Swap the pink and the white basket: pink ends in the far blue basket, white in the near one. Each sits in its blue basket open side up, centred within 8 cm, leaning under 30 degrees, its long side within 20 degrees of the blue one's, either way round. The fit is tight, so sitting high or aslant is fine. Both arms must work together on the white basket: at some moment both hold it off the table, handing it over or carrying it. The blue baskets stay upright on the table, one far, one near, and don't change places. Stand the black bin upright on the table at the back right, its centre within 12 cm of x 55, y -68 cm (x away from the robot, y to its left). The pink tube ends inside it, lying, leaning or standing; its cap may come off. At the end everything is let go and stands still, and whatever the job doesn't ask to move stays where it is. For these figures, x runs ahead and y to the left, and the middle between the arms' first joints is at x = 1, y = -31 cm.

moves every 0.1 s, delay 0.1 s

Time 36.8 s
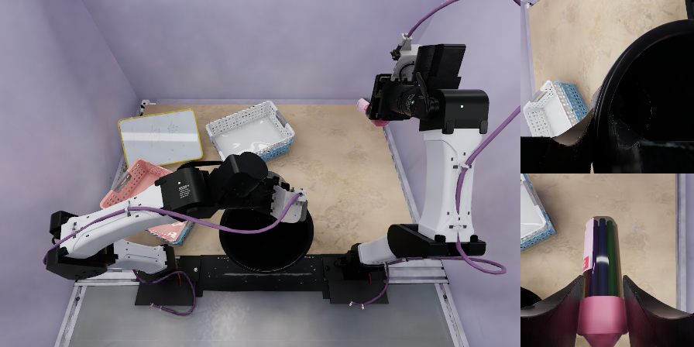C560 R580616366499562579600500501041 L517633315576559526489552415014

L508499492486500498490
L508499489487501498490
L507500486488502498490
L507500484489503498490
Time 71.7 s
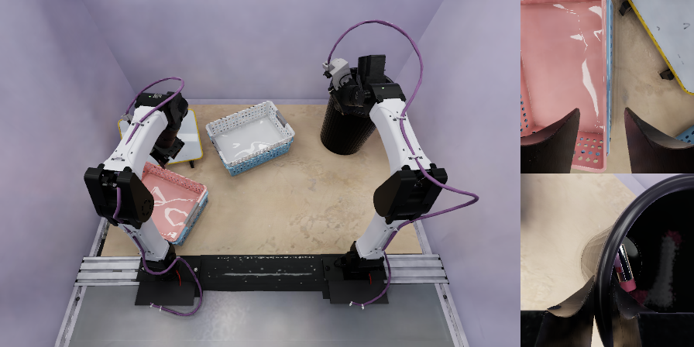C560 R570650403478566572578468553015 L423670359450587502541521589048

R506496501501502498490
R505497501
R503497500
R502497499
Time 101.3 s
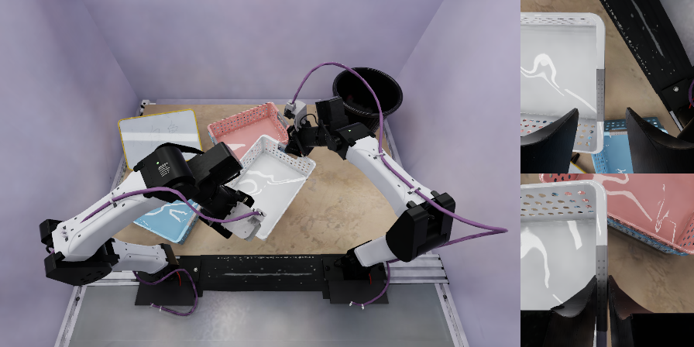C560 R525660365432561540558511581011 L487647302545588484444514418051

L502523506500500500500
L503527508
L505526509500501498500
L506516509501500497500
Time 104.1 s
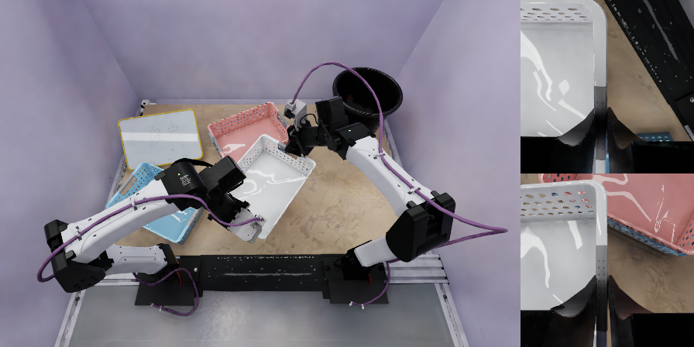C560 R525660365432561541558511581011 L489664305546587483443514419011

L500501500500500501489
hold
hold
hold
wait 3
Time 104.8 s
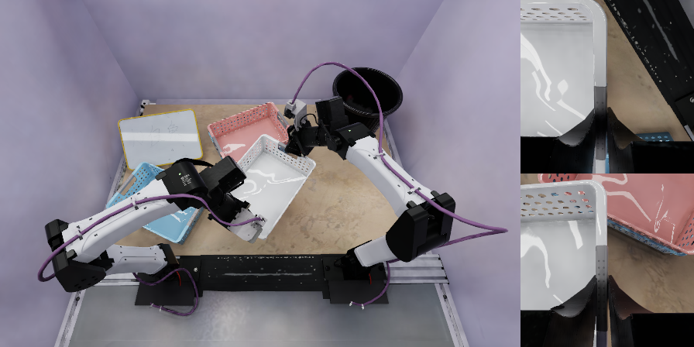C560 R525660366432561541558511581011 L489664305545587483443514419011

hold
R500500499500500500534
R500500499500500500534
R500500499500499500531
L500497501
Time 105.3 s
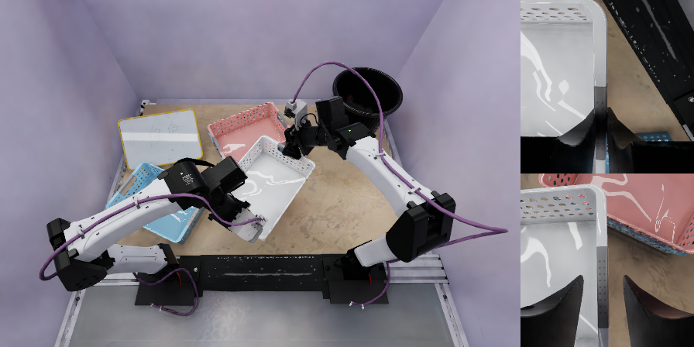C560 R525660366432561541559512580044 L488665305544588482443512419011

R500502499 L501496501
R500503499 L501496501
R500503499 L501496501
R501497500 L501496501
R501490500 L501496501
R502476502 L501496501
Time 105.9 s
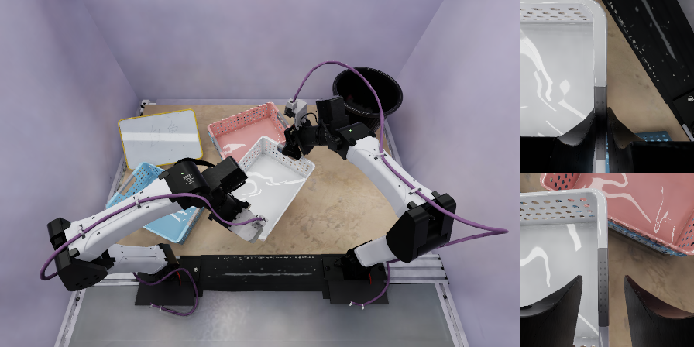C560 R525658366432560541559511580045 L488665305544588482443512419011

R503469501 L501497501
R503474500497499498500 L499495502502497498490
R504488499495500497500 L497494503501494499490
R506508497492500496500 L491494505501487499490
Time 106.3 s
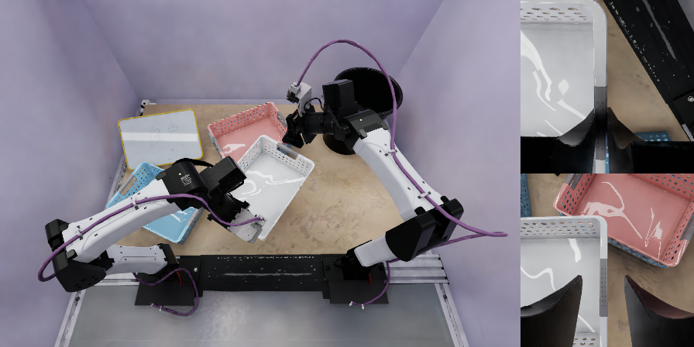C560 R524642367429555545557507582045 L488664305545588484445513418011

R506518497491500495500 L487494508500481499490
R505520498492500496500 L483496511500475500490
R504517500494501497500 L480499513499472501490
R504514501495501497500 L480504515498471502490
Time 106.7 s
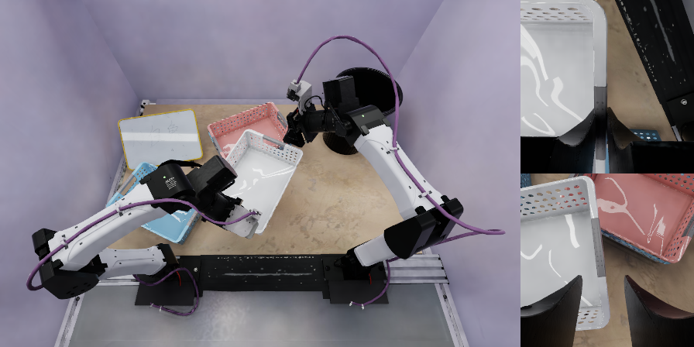C560 R524643366430558543557509582045 L484661306549587491458515411011

R504514502495501497500 L481506516498471502490
R504513502496501498500 L482506516498470501490
R503510502497501498500 L482505517499470501490
R502504501 L482504517500470500490
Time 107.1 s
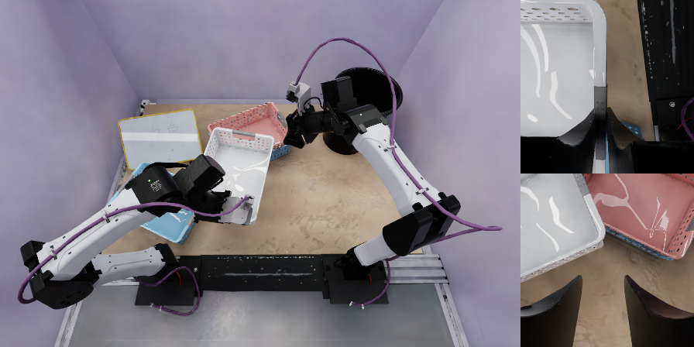C560 R525646366431560541558511581045 L478661309548587503483513402011

L482504518500470500490
L482505518500470501490
L482505519500470501490
L483506519500470501490
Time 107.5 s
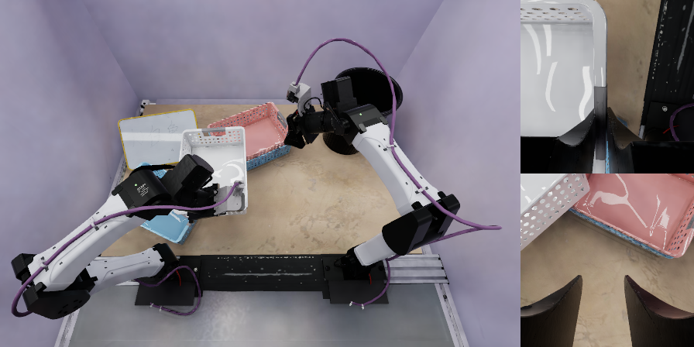C560 R525646366432561540558512581045 L472660312546587515510512401011

L482508520500470502490
L481508519501470502490
L481509520501470502490
L480510519501469502490
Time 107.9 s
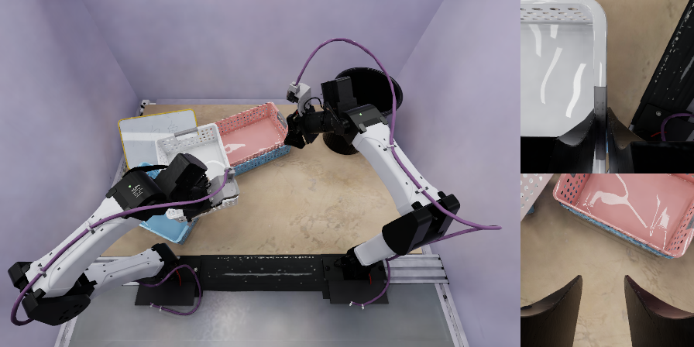C560 R525646366432561540558512581045 L467661315541588526536511407011

L480511519501469501490
L479511518501469502490
L478512518501469502490
L478511517501469502490
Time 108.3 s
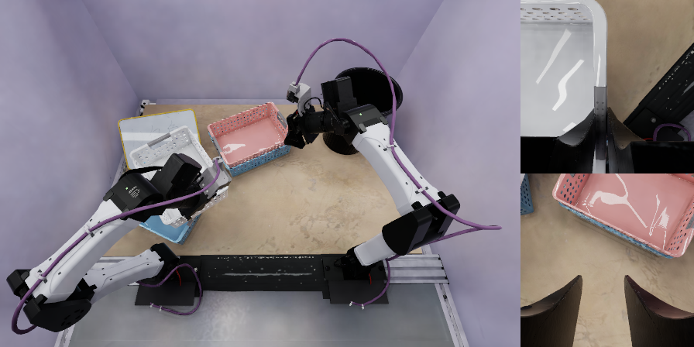C560 R525646366432561541558511581045 L460663319531588536562510422011

L479512515501471503490
L482510513501477503490
L484509511502480503490
L485509510502482503490
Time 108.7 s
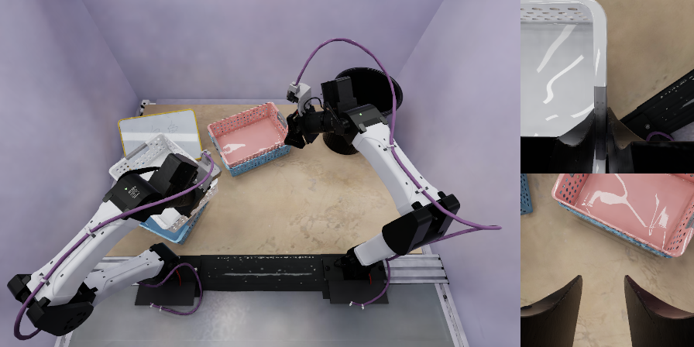C560 R525646367432561541558511580045 L456665321524588541576509436011

L485509509502482503490
L484509508501483504490
L487508508501486504490
L487508507501487504490
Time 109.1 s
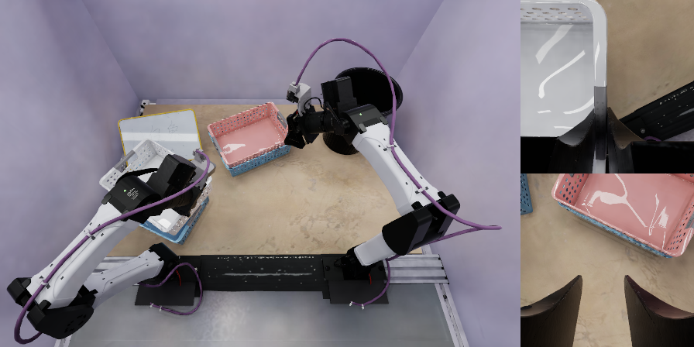C560 R525646367432561541558511580045 L454666321519588544584509447011

L486509507501488505490
L487508506501490505490
L489507507501492505490
L491506506500494505490
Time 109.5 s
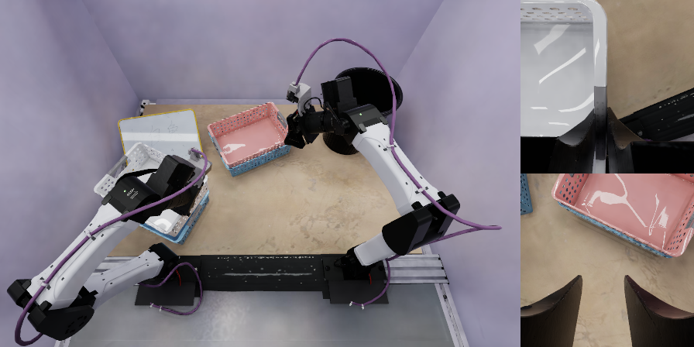C560 R525646367432561541558511580045 L452666322515588546588509454011

L492506506500495505490
L492506506500496505490
L492506506500496505490
L493506505500497505490
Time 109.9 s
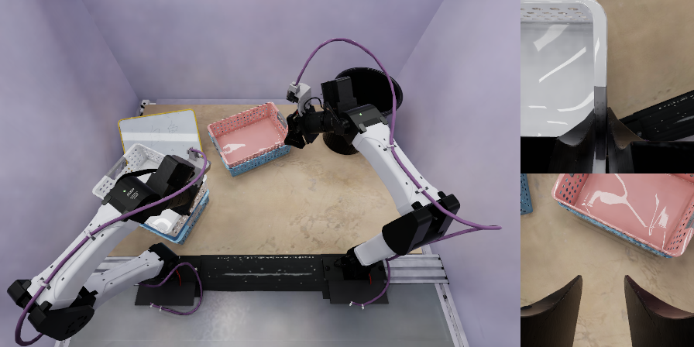C560 R525646367432561541558511580045 L451666322513587547589510456011

L495505504500498504490
L498503502
hold
hold
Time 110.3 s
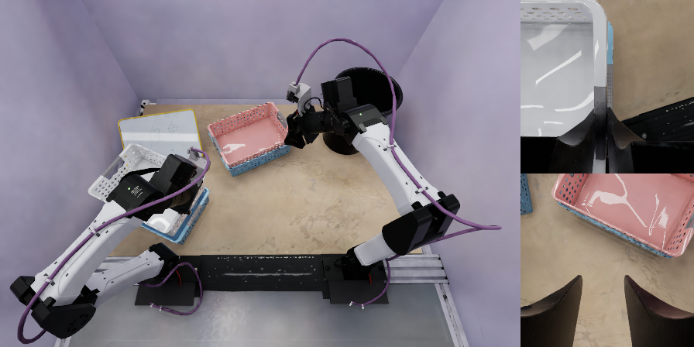C560 R525646367432561541558511580045 L450668323509588546590513458011

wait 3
L499504498
L497508496498499500490
L497516496
L499521497
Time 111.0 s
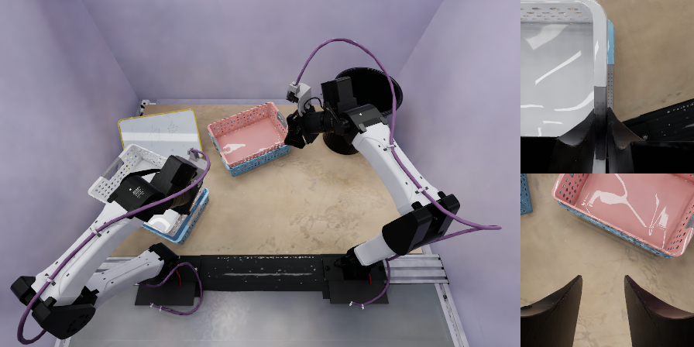C560 R525646367432561541558511580045 L449670323508588546590513458011

L500525499
L501524501
L503516503
L503513504502500498490
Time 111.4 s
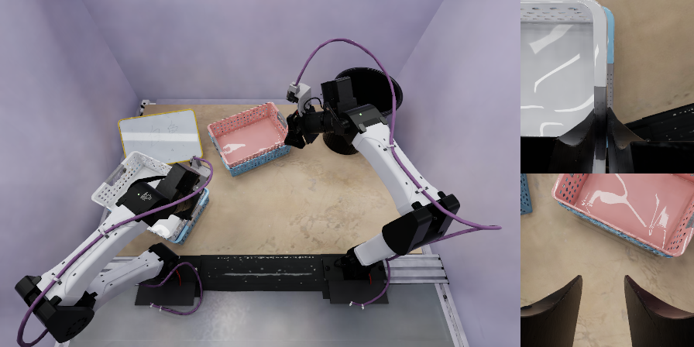C560 R525646367432561541558511580045 L448678322507590544590514458011

L503510503
L503511502
L502509501
L502507502
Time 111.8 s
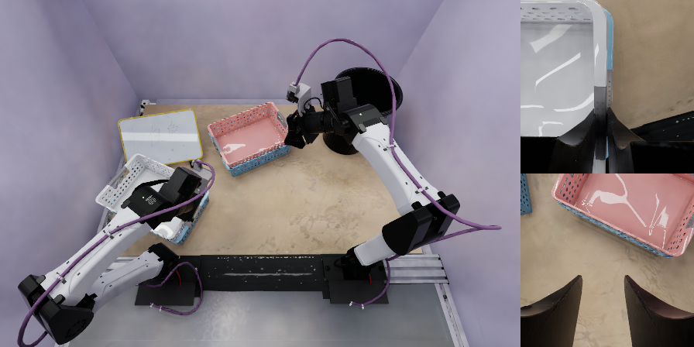C560 R525646366432561541558511580045 L449683322507589545590514459011

L502507502
L502507501
L501508501
L501505501
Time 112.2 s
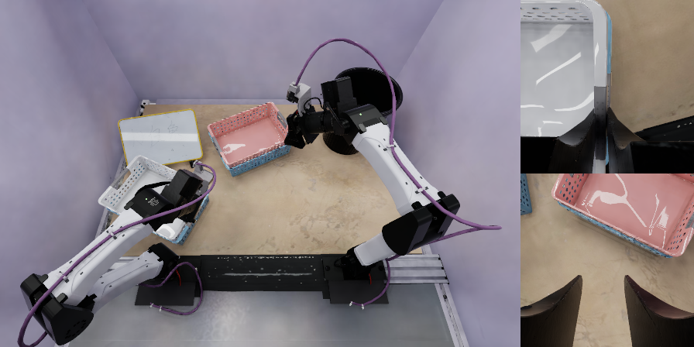C560 R525646367432561541558511580045 L449685322507589545590514459011

L501502501
hold
hold
hold
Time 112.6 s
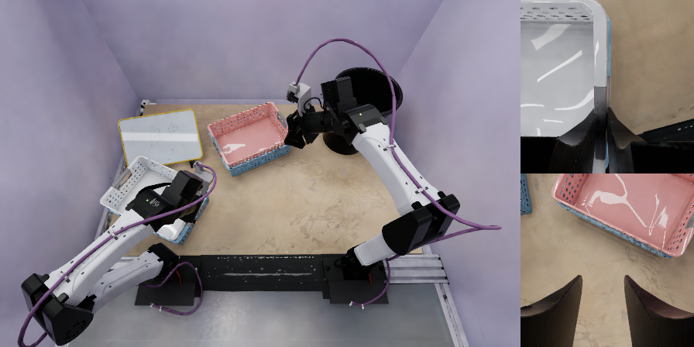C560 R525646367432561541558511580045 L449686322508589546590513459011

hold
L500500499500500499531
L500500499499500499531
L501500499499501499528
L501501498
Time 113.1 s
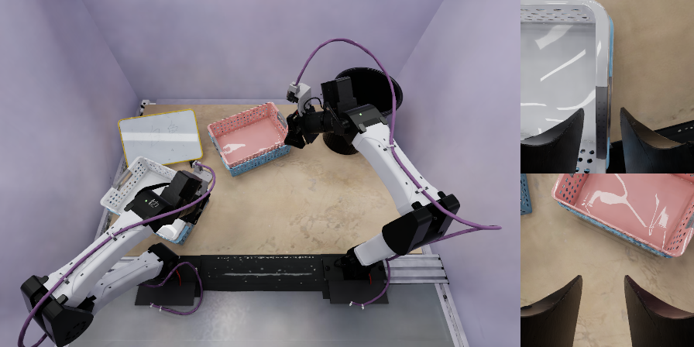C560 R525646367432561541558511580045 L449685323508588547591513460041

L502501498
L502501498
L502501498
L503496497
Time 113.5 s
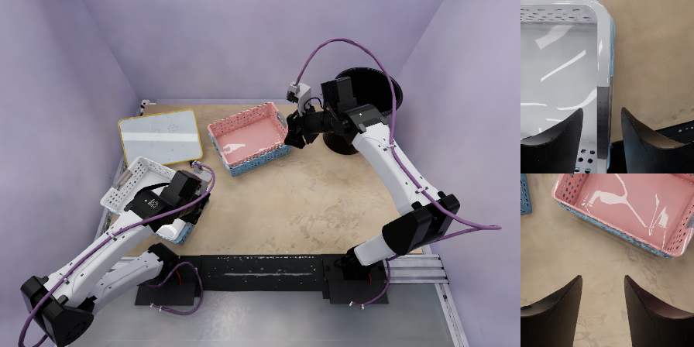C560 R525646367432561541558511580045 L449685323508588547590513460041

L503491498
L504478497
L504466497
L505457496
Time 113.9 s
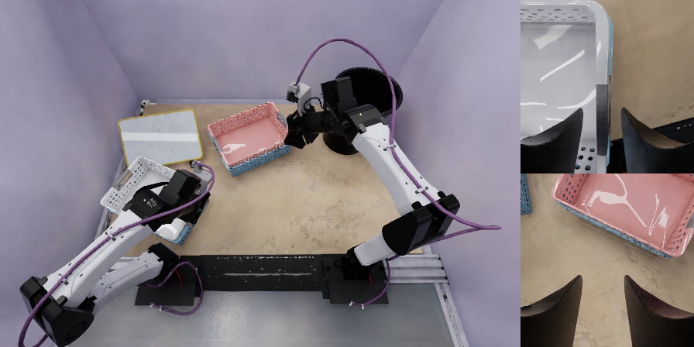C560 R525646367432561541558511580045 L449683323509588546590513459041

L505457494
L501467491
L499476491497498502500
L496488491498497502500
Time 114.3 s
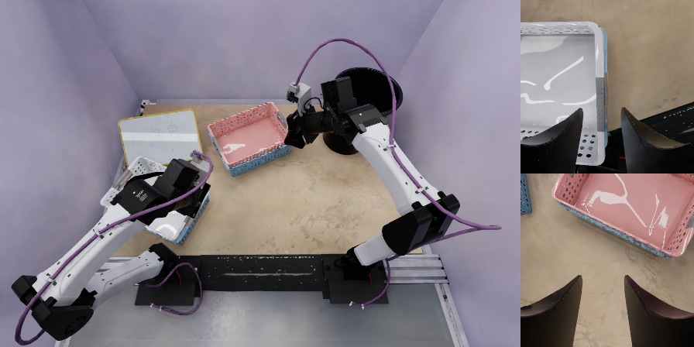C560 R525646367432561541558511580045 L452671323512587548590511457041

L495493493498497502500
L496495495499497502500
L497494497
L497494498
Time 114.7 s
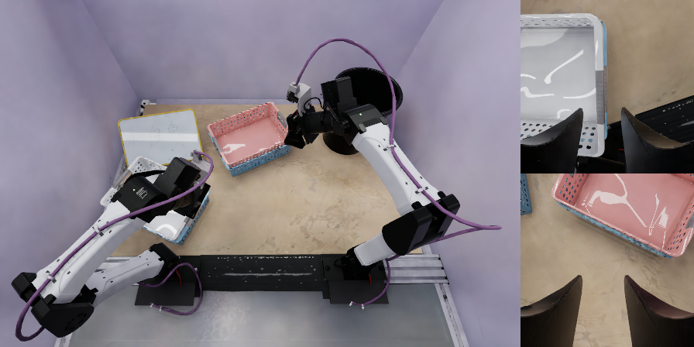C560 R525646367432561541558511580045 L451670322510589545590512457041

L498494499
L499495499
L499497499
hold
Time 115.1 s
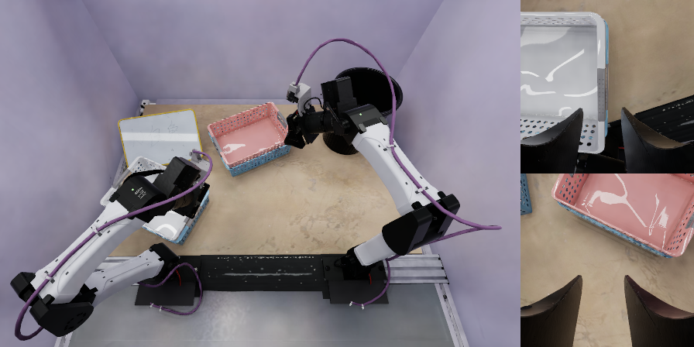C560 R525646367432561541558511580045 L451669322509589545590512459041

hold
hold
hold
hold
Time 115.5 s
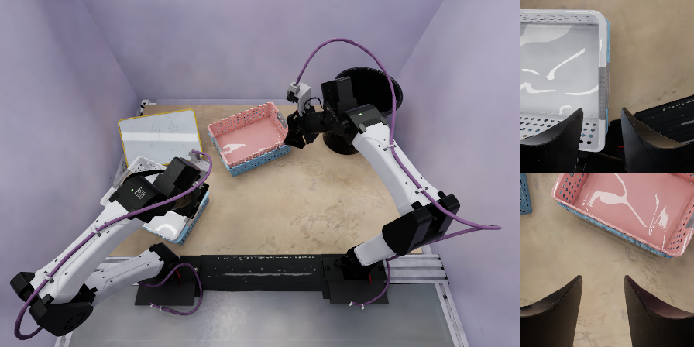C560 R525646367432561541558511580045 L451669321508589545591513459041

hold
hold
hold
hold
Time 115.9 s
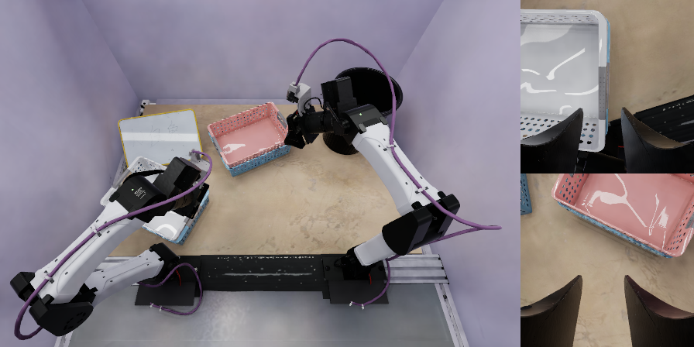C560 R525646367432561541558511580045 L451669321508589545591513459041

hold
hold
hold
hold
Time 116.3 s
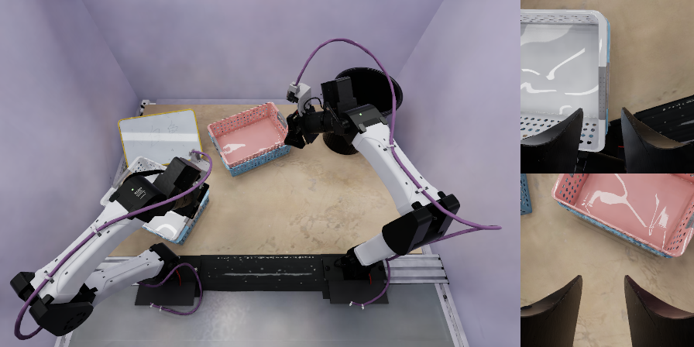C560 R525646367432561541558511580045 L451669321508589545591513459041

hold
hold
hold
hold
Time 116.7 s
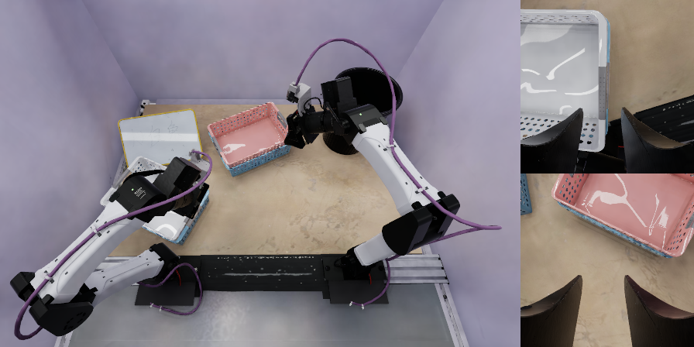C560 R525646367432561541558511580045 L451669321508589545591513459041

done
